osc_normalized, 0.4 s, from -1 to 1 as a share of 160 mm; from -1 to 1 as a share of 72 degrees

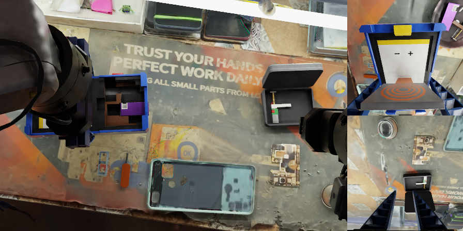R 368 -215 88, 26 3 -97, -11 99 0, 33. L 346 133 70, 0 -8 -100, 98 19 -1, 88. Camera 206 -12 789, 19 3 -98, 14 -99 0

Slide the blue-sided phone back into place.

[0.000, 0.000, 0.000, 0.000, 0.000, 0.000, 0.32, 0.084, -0.481, -0.251, -0.002, -0.001, -0.092, -0.49]
